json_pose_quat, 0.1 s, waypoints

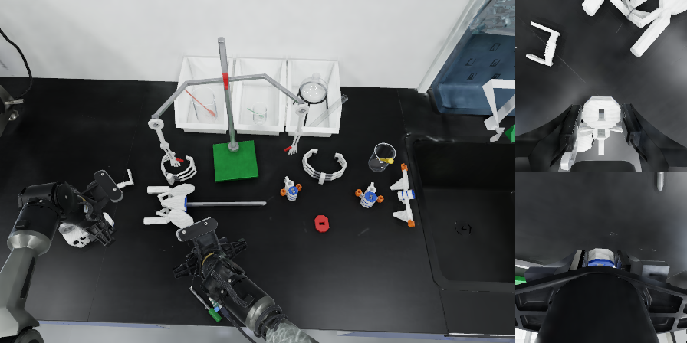R 370 114 64, 44 29 -85, -48 88 5, 31. L 426 361 88, 17 -1 -99, -71 -69 -12, 43. Camera 170 -13 839, 47 2 -88, 4 -100 0
{"right": {"position": [0.370, 0.114, 0.064], "rotation": [0.259, -0.230, 0.934, 0.090], "gripper": 0.031}, "left": {"position": [0.426, 0.361, 0.088], "rotation": [0.030, -0.917, 0.390, -0.081], "gripper": 0.043}}

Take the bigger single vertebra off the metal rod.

{"right": {"position": [0.354, 0.143, 0.071], "rotation": [0.290, -0.105, 0.950, 0.051], "gripper": 0.000}, "left": {"position": [0.384, 0.366, 0.097], "rotation": [0.023, -0.854, 0.516, -0.059], "gripper": 0.000}}
